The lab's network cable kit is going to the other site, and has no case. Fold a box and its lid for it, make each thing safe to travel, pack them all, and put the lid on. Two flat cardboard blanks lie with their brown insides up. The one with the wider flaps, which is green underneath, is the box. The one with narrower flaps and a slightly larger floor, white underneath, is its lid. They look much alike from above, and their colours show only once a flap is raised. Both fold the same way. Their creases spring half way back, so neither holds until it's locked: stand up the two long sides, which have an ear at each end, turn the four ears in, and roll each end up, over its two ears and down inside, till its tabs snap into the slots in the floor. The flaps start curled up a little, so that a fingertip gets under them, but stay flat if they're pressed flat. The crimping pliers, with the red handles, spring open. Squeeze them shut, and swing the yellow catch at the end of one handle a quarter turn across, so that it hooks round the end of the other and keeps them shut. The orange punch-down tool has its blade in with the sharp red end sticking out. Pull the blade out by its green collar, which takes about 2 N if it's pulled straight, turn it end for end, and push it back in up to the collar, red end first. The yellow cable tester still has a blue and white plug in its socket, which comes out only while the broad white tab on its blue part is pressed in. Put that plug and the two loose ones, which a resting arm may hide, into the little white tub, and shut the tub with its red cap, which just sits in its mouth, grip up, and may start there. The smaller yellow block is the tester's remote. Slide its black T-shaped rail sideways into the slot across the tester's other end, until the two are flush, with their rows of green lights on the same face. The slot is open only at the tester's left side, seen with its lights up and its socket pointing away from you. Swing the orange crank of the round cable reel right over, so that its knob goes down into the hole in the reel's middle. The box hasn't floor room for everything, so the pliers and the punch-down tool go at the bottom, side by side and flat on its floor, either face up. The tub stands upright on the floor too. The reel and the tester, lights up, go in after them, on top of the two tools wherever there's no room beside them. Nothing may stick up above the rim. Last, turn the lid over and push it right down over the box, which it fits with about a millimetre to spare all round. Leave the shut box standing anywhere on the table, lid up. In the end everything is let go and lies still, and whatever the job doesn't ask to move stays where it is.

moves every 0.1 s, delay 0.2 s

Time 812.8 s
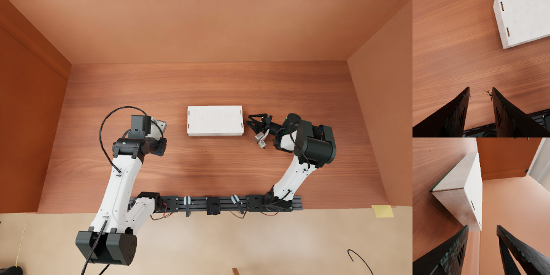C573 R554701333409507540500401516048 L457686300510594532596499473036

R518461484504502501500 L536496528503503500500
R513474486 L526495521503501500500
R509486487498503502500 L524494520503500500500
R506495489495506502500 L525493521504501500500
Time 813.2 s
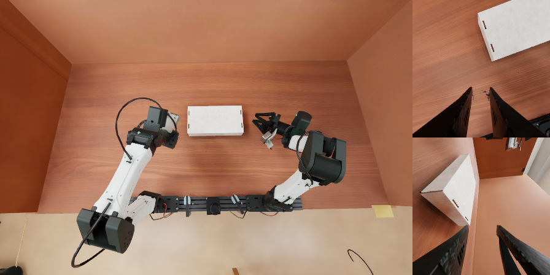C573 R559688330410507543500401516048 L469687308513594532594498466029

R506497489490509503500 L530493525504502499493
R508498491485511504500 L531495524504503499494
R509500492484513505500 L534495526504503499491
R509502492483514505500 L538495527504504500493
